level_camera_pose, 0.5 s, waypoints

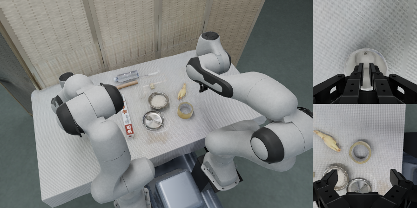R 218 903 734, 0 100 4, 35 4 -94, 85. L -434 1126 695, -1 100 -1, -59 -1 -81, 11. Camera 1222, 0 83 56, 100 0 0
R554726433500600504535504406085 L391782424499600499441499419011

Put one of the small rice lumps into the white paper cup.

L392762424499600499441499419012
